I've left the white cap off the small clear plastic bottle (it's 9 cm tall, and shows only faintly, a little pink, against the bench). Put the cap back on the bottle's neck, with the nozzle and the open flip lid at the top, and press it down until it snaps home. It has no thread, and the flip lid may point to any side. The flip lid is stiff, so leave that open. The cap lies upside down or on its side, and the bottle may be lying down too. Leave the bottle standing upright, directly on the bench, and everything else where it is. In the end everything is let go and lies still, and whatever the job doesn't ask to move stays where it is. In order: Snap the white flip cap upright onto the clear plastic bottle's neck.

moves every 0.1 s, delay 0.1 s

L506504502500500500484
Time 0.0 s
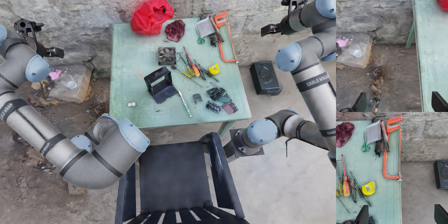C567 R611670414493587549600503509087 L368675391496589546600501508088

L513508504501501500484
L530520509501502501484
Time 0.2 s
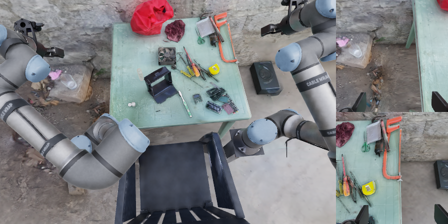C567 R611670414493587549600503509087 L369675391496589546600501508088

L546530514502503501490
L564542519503504501493
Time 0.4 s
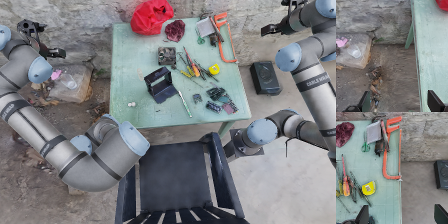C567 R611670414493587549600503509087 L371677392496588547600501507075

L577550523504504501500
L585557523504504501500
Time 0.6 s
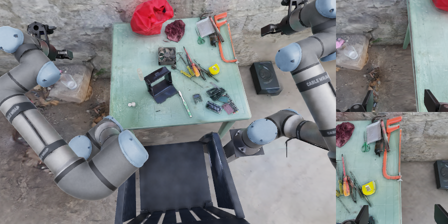C567 R611670414493587549600503509087 L381683395497588548600501505072

L589561522505505501500
L586568512505505501500
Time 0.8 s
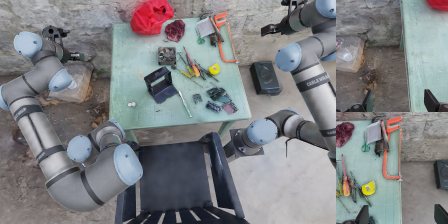C567 R611670414493587549600503509087 L388688397497587549600501504072

L582573502504505501500
L574580486504504501500
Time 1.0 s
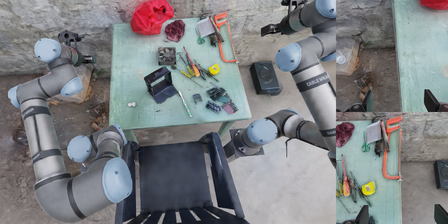C567 R611670414493587549600503509087 L399696399498586551600502502072

L567585474503504501500
L561588464503503501500
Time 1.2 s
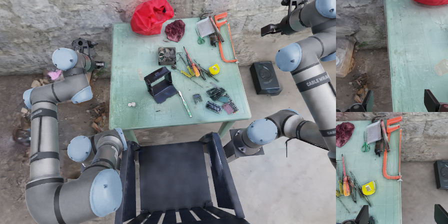C567 R611670414493587549600503509087 L408705398498585552600502500072

L557590458503503501500
L555591455503503501500
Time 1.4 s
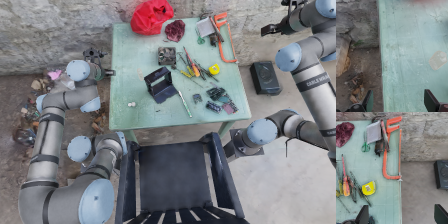C567 R611670414493587549600503509087 L416716394499585553600503498072

L554592454503503501500
L553592455503504501500
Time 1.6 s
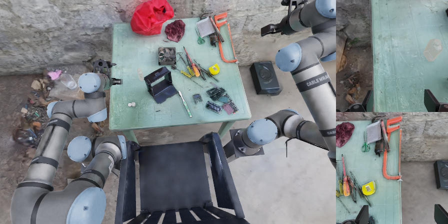C567 R611670414493587549600503509087 L422727388499584554600503497072

L552591456503504501500
L545584462503503501500
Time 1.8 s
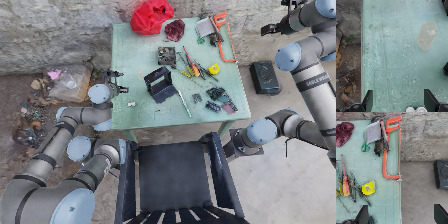C567 R611670414493587549600503509087 L429738383499583555600503496072

L538576469503503501500
L526559479
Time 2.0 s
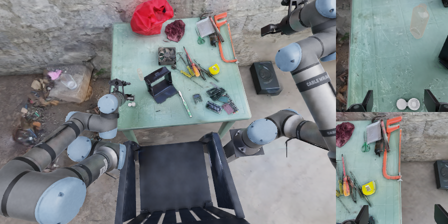C567 R611670414493587549600503509087 L435751378500583556600504494072

L517544487
L510528493
